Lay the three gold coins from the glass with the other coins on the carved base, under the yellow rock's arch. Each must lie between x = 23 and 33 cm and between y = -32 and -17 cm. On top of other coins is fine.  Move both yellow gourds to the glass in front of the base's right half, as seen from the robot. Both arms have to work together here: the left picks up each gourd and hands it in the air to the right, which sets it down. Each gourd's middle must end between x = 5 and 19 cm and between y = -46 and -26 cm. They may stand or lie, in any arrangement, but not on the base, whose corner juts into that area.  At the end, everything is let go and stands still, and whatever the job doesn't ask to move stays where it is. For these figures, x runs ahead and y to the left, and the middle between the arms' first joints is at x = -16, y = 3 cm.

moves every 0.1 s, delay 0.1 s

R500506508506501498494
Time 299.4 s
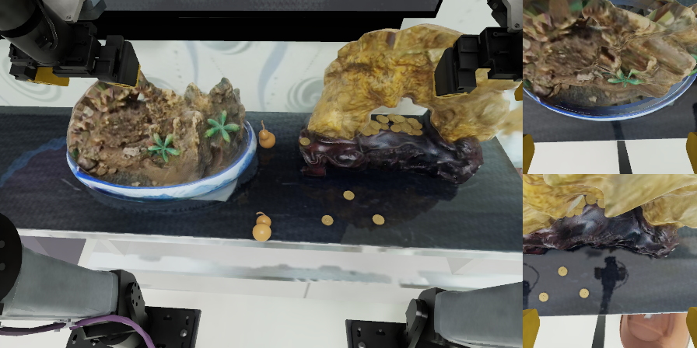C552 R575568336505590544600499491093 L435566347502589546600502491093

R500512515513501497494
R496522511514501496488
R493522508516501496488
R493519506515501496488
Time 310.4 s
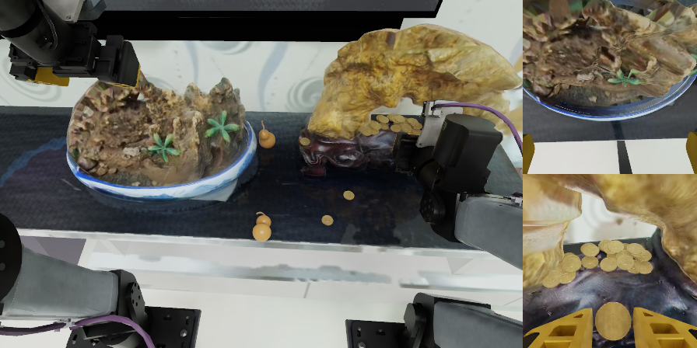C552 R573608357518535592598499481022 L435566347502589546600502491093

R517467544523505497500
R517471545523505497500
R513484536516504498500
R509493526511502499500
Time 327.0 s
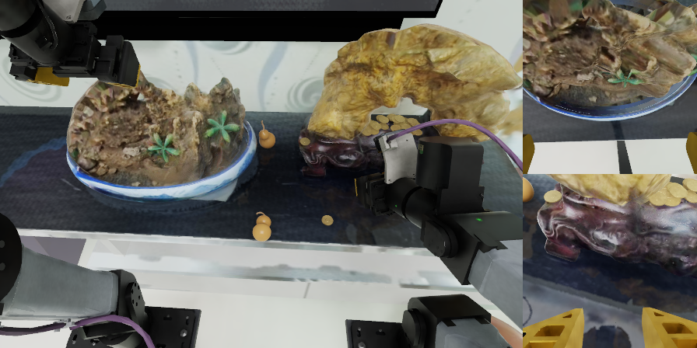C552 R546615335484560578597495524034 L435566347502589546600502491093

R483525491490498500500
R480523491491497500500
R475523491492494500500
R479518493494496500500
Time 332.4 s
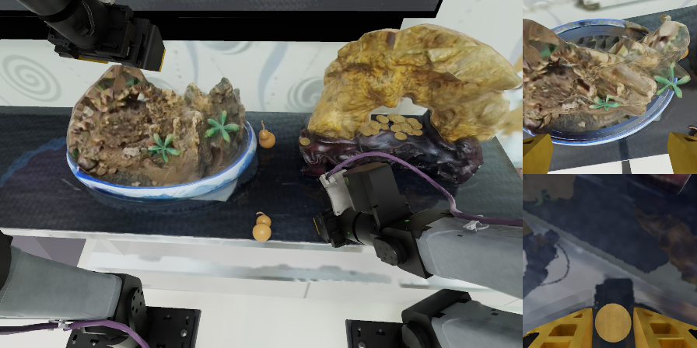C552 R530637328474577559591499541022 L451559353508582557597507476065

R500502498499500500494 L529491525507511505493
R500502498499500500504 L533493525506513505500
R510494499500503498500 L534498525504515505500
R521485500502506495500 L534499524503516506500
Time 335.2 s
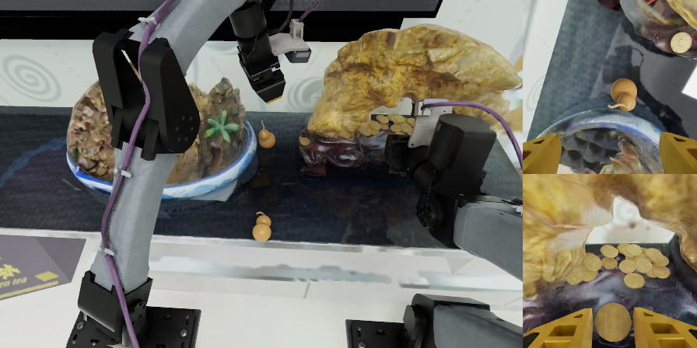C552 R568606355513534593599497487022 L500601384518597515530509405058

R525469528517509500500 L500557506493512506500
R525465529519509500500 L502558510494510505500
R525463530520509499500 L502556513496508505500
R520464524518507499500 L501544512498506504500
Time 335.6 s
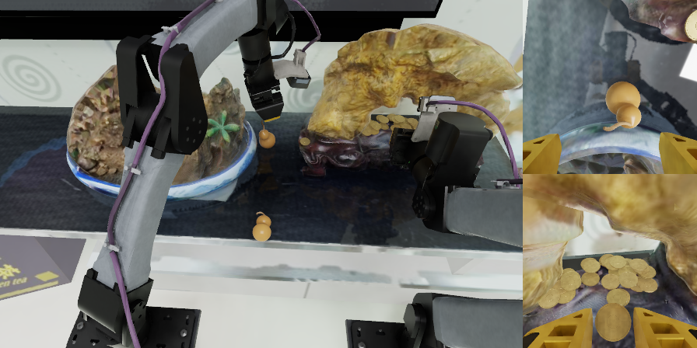C552 R574606361520529594598499479022 L501616386515599508520505402058

R519471527517507498500 L497532500496505504500
R520477532517506498500 L494523489494504505500
R518480528515505498500 L493518487494503504500
R513486520511504499500 L494511490496502503500
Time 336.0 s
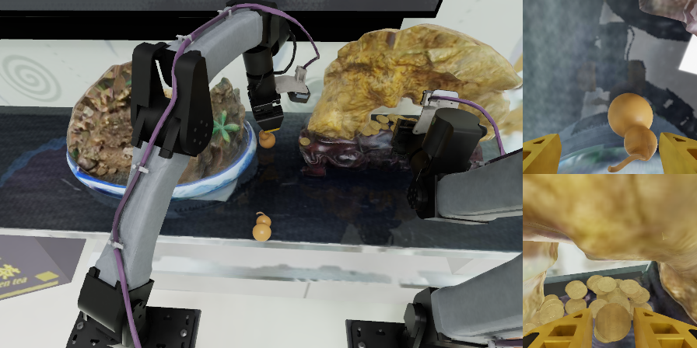C552 R578609368524524594597500475022 L500623385512599503517501402058

R508486514509503499500 L496503494498501502500
R506492513506502499500 L497497496
R505496511503501499500 L497496496499500501500
R505492510504501499500 L497496497
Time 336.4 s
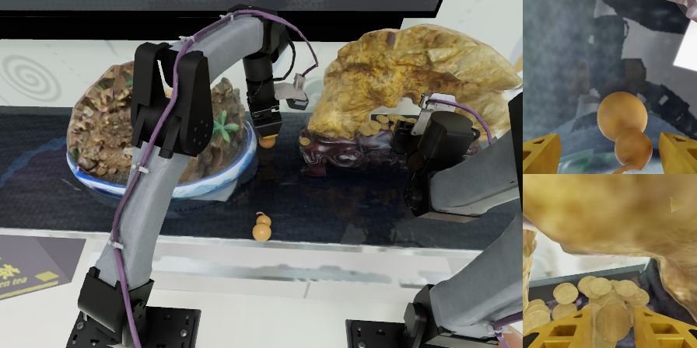C552 R579612369526524594596501473022 L500625384511599502517500401058

R504489508504500499500 L497495497
R502490507504500499500 L498495497
R501492505503499499500 L498495497
R499494504502499499500 L498496497
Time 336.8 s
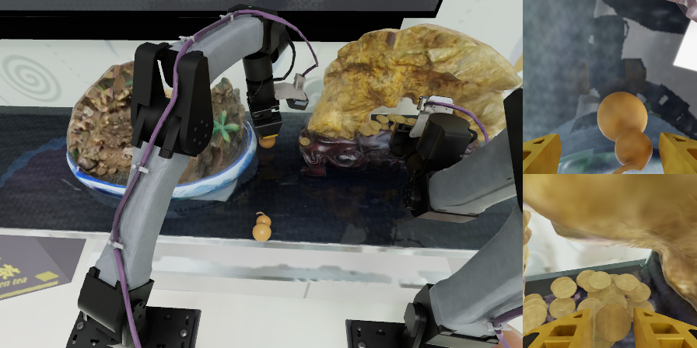C552 R579613370526525593596501473022 L500625384511599502517500401058

R499497503501498499500 L498495497
R498499502 L498495497
R499500501500498499500 L498495498
L498495498
L498495498
L498495497
L498495497
L498496498
R499499501 L498495498
R499499501 L498495497
L498495497
L498496497
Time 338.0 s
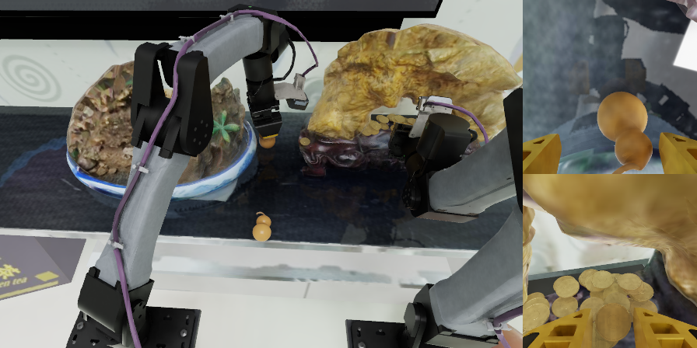C552 R578613370524525594597501475022 L500625384511599502517500401058

L498496498
L498496498
L497495498
L498496497
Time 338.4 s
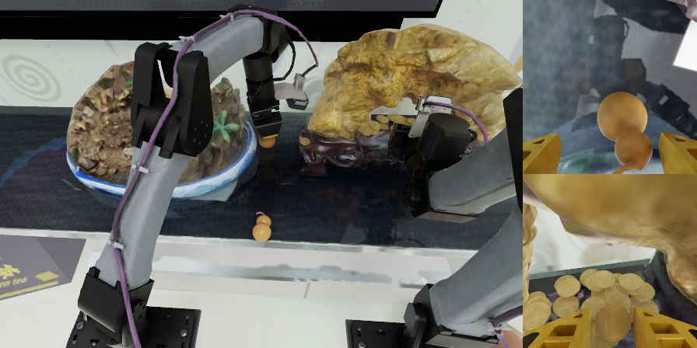C552 R578613370524525594597500475022 L500625384511599502517500401058

R501499501501500499533 L500507494497500503500
R501499501501500500533 L503519491494500505500
R501498501501500500519 L501527491493499505500
R501497501 L501534490491500506500
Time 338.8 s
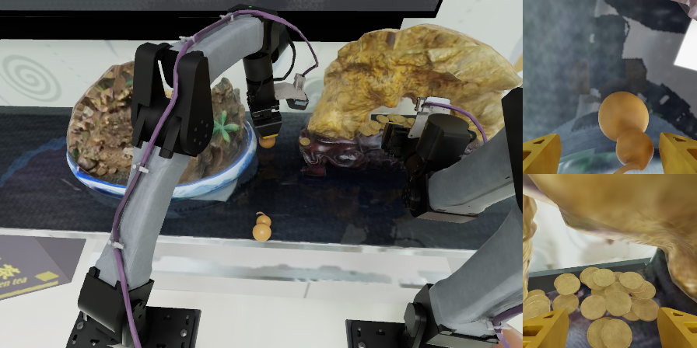C552 R578614370524525594597500476054 L500626384510599502517500401058

R495506490494497500500 L499531489491500506500
R489515479488493501500 L498525491493499505500
R489516477487493501500 L498515492494499504500
R488509472487492502500 L499508493496500502500
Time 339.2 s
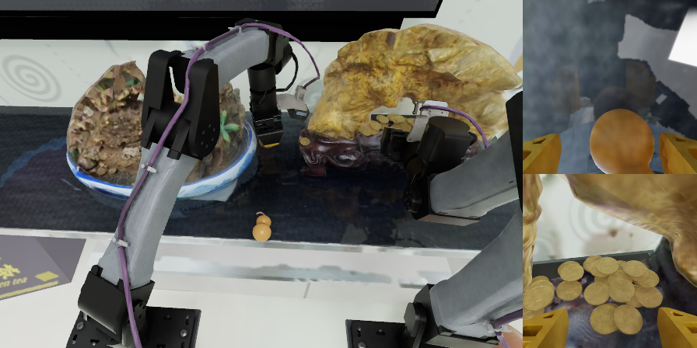C552 R576616366520531593598499480054 L500632383508600498517496402058

R488505468487492502500 L499507493496500501500
R487502462487491502500 L498508491495500502500
R486503460487491502500 L498508491495500502500
R485507461485491503500 L498508491495500502500
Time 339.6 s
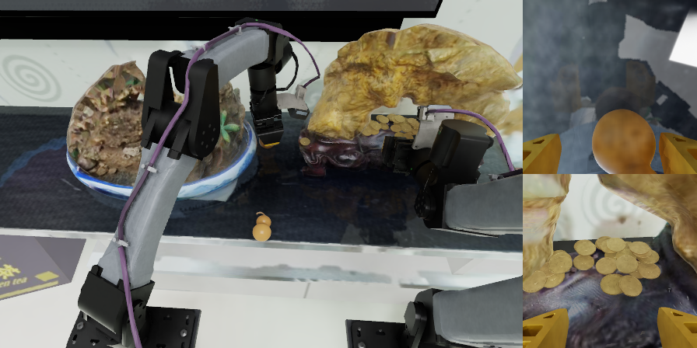C552 R573612357513537592599498487054 L500632384508600498517497402058

R484509461484491503500 L498509491495500502500
R485506464485491503500 L498508491495500502500
R487504468487492503500 L498508491495500502500
R489503474489493503500 L498508492496500502500
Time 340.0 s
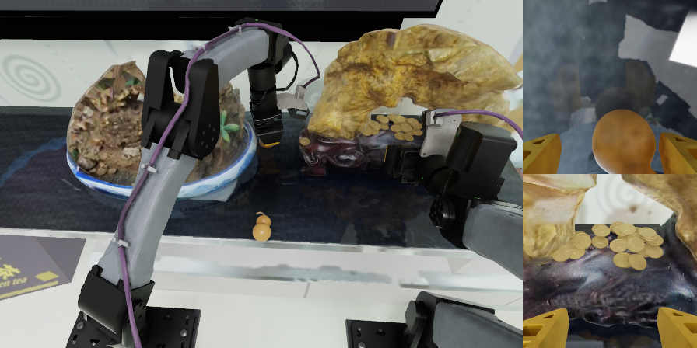C552 R570610348505544590600498495054 L500632384508600498517497402058

R492498484493495502500 L498508492496500502500
R495492491497497501500 L498508492496500502500
R498485497501499500500 L498508492495500502500
R500481500503500499500 L498508491495500502500
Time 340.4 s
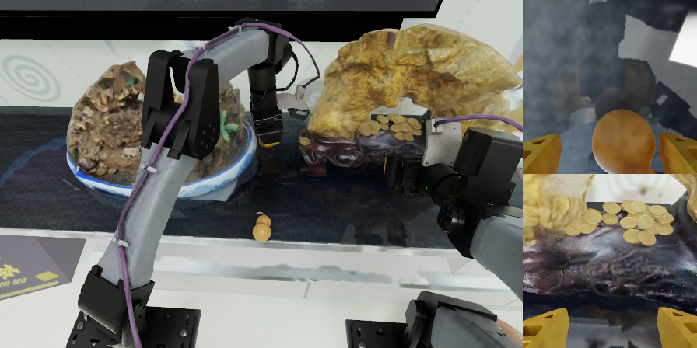C552 R569611344502549587600500498054 L500632384508600498517497402058

R501479501504500499500 L498508492496500502500
R501479501504500499500 L498508492496500502500
R503484501504501499500 L498508492496500502500
R503489501503503500500 L498508492496500502500
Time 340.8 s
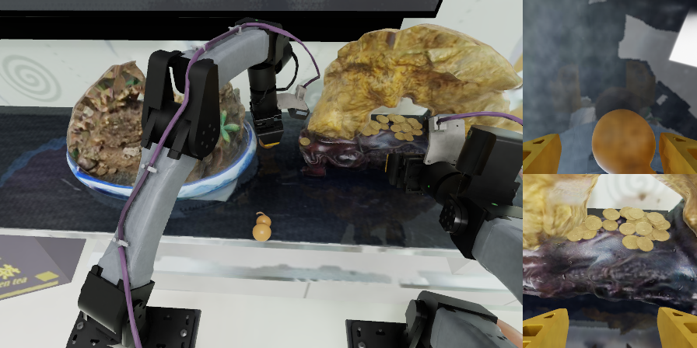C552 R569609344502547588600499498054 L500632384508600498517497402058

R503491501502502500500 L498508492496500502500
R502491501502502500500 L499507493496500501500
R502491501 L499506494497500501500
R502491501502502500500 L499505495497500501500
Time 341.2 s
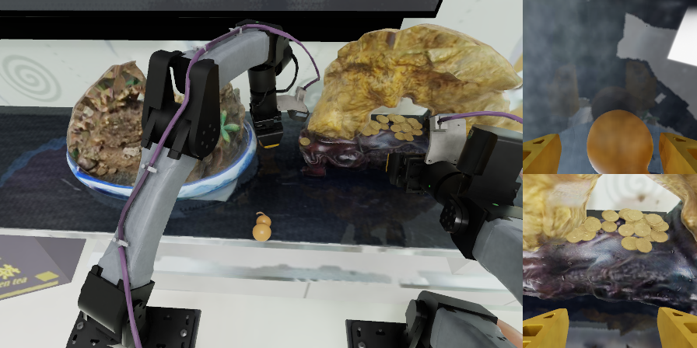C552 R569609344502547588600499498054 L500633383507600497517495402058

R502491501502502500500 L499504495
R502491501502502500500 L500503496
R502491501 L500503496
R502492501 L500503497
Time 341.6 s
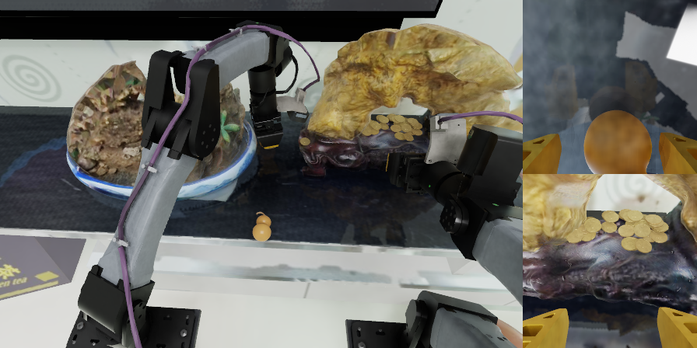C552 R569608344502547588600498498054 L500633382507600496517495402058

R502494501 L500503497
R502495501 L499503497
R502495501 L500502497
R503495501 L500501498
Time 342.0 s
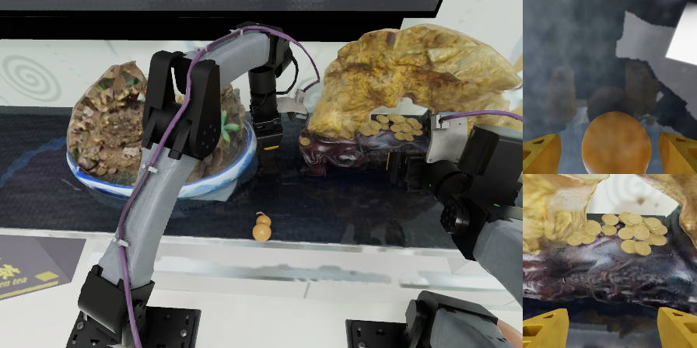C552 R569608344503546589600498498054 L500634382506600495517494402058

R503495501 L500501498
R502495501 L500501498
R501495501 L500501498
R502496501 L500501498
R502496501 L500501498
R502496501
R502496501
R502496501 L501498501
R502496501 L502497501
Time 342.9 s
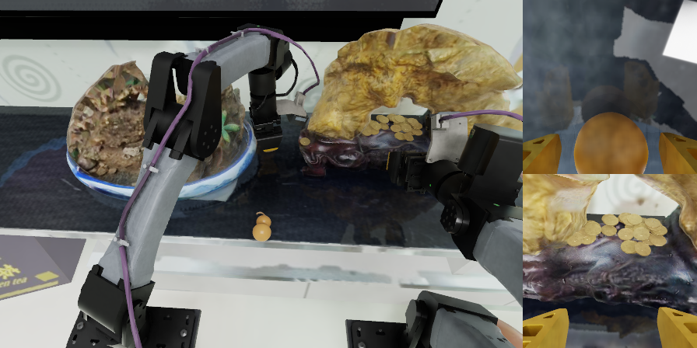C552 R569608344503546589600498498054 L499635381505600493517493402058

R502496501 L502497501
R502496501 L502497501
R502496501 L502497501
R502496501 L502497501501500499495
R502496501 L502498501501500499495
R502496501 L501498501501500499490
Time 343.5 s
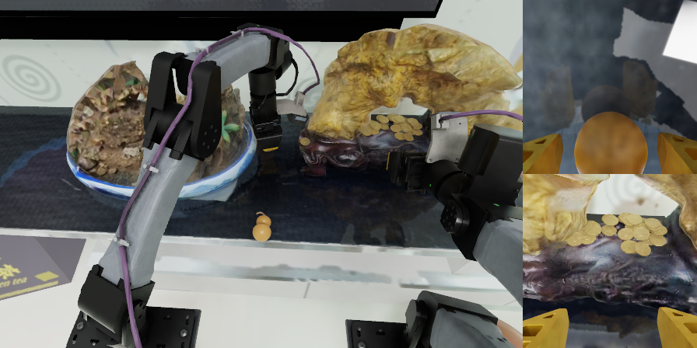C552 R569608344503546589600498498054 L499635381505600493517493402054

R502496501 L501498501501500499490
R502496501 L502498501501500499490
R502496501 L501498501501500499490
R502496501 L501498501501500499490
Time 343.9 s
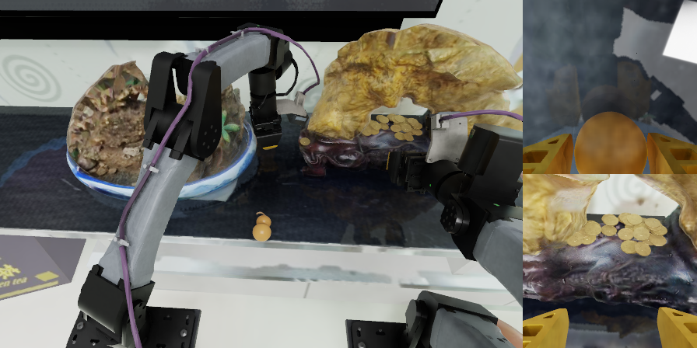C552 R569608344503546589600498498054 L499635381505600493517493402040

R502496501 L502498501501500499490
R501496501 L502498501501500499495
R502496501 L502498501501500499495
R502496500 L501498501501500499495
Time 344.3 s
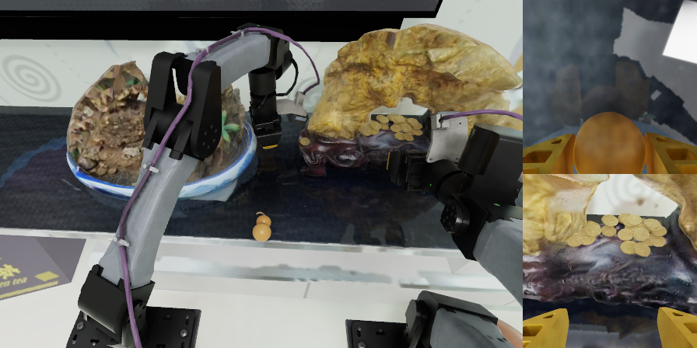C552 R569608344503546589600498498054 L499635381505600493517493402039

R502497500 L501498501501500499505
R501497500 L501498501
R501498500 L502498501
R501498500 L506484504504501495500
R502498500 L510469507508503491500
R502498500 L511465508509503490500
R502498500 L512452506512505487500
R501498500 L512440504515506484500
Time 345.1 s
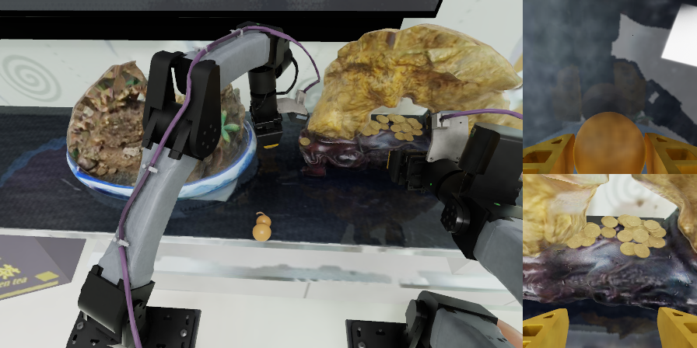C552 R569607344503546589600498498054 L501632381509599494516493402039

R501498500 L513433502516507483500
R501498500 L513441506516507484500
R501498500 L513444506517507484500
R501498500 L511447503516508484500
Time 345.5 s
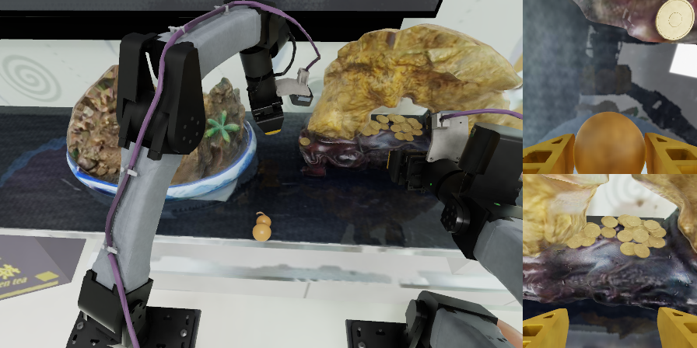C552 R569607344503546589600498498054 L503617379521598502512500401039

R501498500 L511444501517508483500
R502499500 L513436501522510480500
R502499500 L514433498525511478500
L512447501521509482500
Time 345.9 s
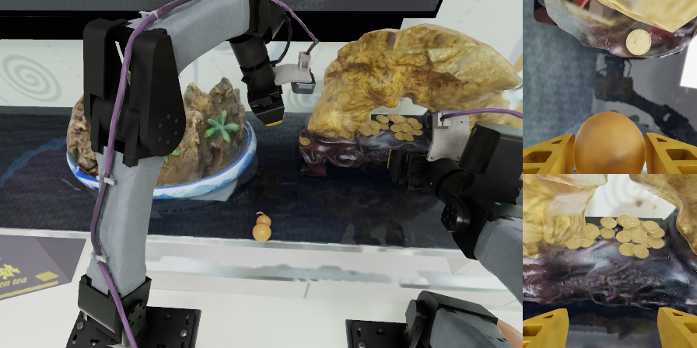C552 R569607345503545589600498497054 L505606375533594509506508400039

L513452500523510481500
L514459497524511479500
R488502495499493503500 L512464488525513478500
R476505492498485506500 L514459487529515476500
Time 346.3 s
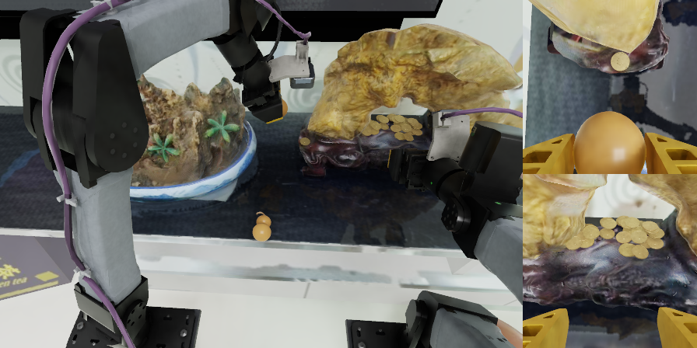C552 R569607344503546589600499497054 L506601368546587515500517401039

R465504489498478508500 L515459488533516475500
R458504487499473510500 L515464487533517475500
R454504486499471511500 L514469487534517476500
R453503486500469512500 L514471488535518476500
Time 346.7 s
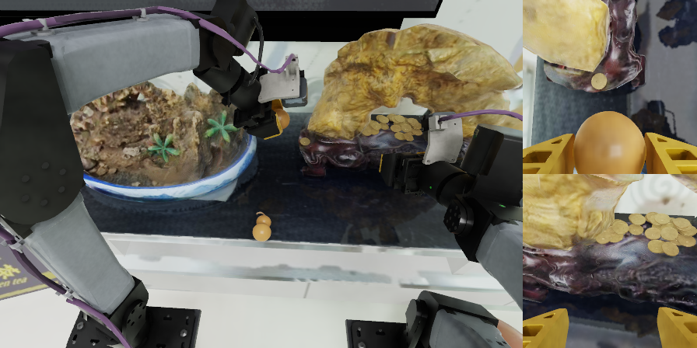C552 R561607342483545588599508515054 L507599358563575522492534406039

R452501486500468511500 L514471489536518476500
R452499487501468511500 L514471490537518477500
R453494489504468510500 L514471490537518477500
R454488491507468509500 L512471490537518478500
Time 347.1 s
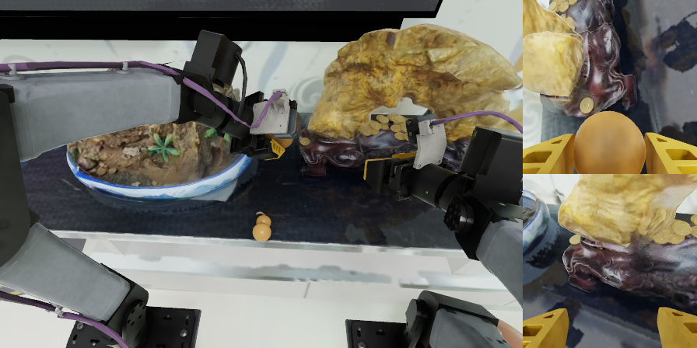C552 R550607340458542580591518538054 L509602350577559523486552416039

R454486490509467509500 L511473490537518479500
R453485489509467510500 L510473491537518479500
R454488487508467510500 L508478491536517480500
R454490486508467511500 L507481492535516481500
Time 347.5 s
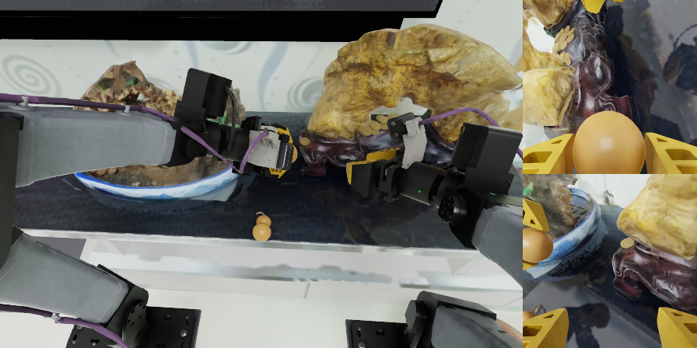C552 R538605338434535567575525560054 L511606343588543520482568429039

R456491485507468511500 L506482491534515482500
R457491484507468512500 L506483491533515483500
R469490486507476509500 L504481495527511486500
R474493487506479508500 L503480495527510487500
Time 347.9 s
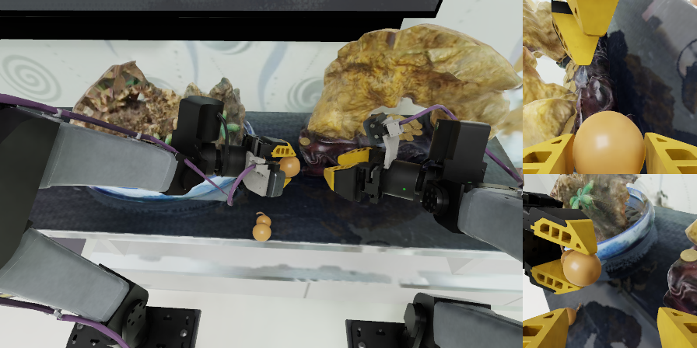C552 R526604336417526548555532577054 L512608339594530514482581445039

R476496488504481507500 L502482493527510486500
R480498489503484506500 L500486494523508489500
R485500490502488505500 L499490495517506491500
R490499491502491504500 L499488498515504493500
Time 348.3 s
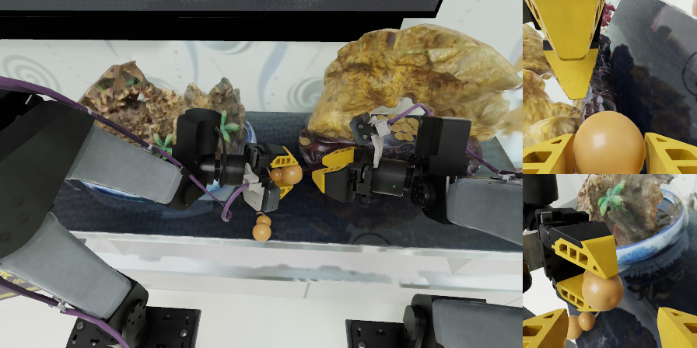C552 R521604335411522540545532583054 L513609336597522510485588455039

R490502492501492503500 L498492498513503494500
R492502492500492503500 L497494498511502495500
R494504491499494502500 L497493499510501496500
R496506491497496502500 L497491500509501496500
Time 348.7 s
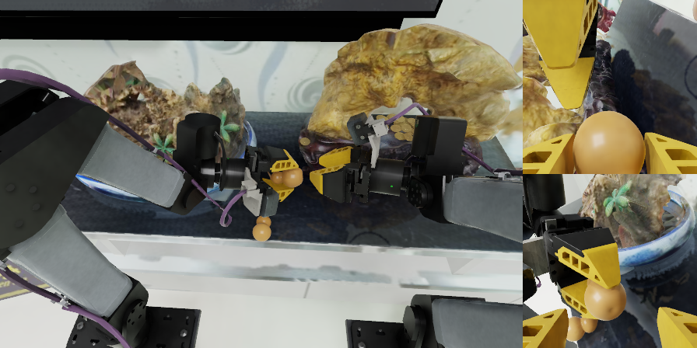C552 R520604335410522538543533584054 L513610335598520508485589457039

R497508490496497502500 L497491500509501496500
R497508490496497502500 L498489503508500496500
R497508490497497502500 L498487505507498497500
R497508490497497501500 L498486506508498497500
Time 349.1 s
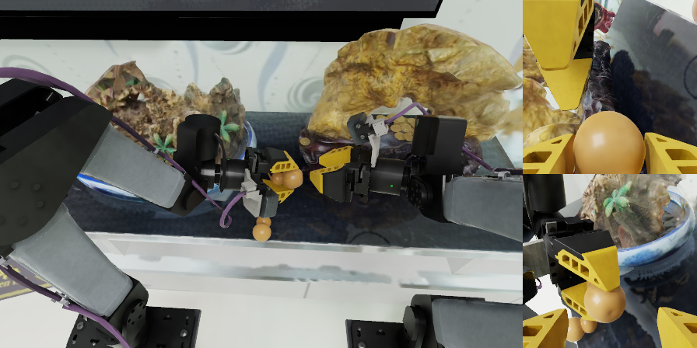C552 R520604335410522538543533584054 L513611335598520508485589457039

R497508490497497501500 L498486506508498497500
R497508490497497502500 L498486506508498497500
R497508490496497502500 L498486506508498497500
R497508490497497502500 L498486506508498497500
R497508490497497501500 L499487506508498497500
R497508490497497501500 L499487505507498497500
R497508490497497502500 L499489503506499497500
R497508490496497502500 L499492502505499498500
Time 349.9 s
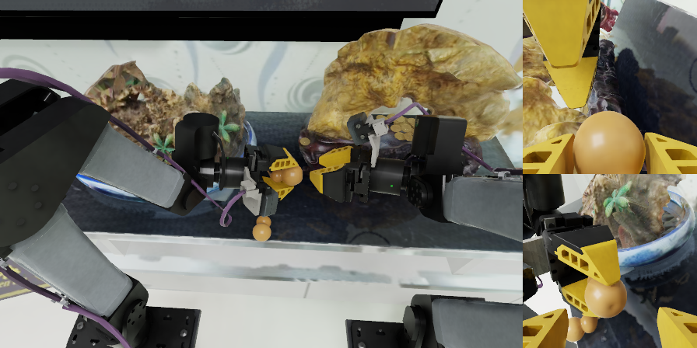C552 R520604335410522538543533584054 L513609336598518509487591460039

R497508490497497502500 L499493502504499498500
R497508490497497501500 L499494501503499499500
R497508490497497501500 L499494501503499499500
R497508490497497502500 L499495501503499499500
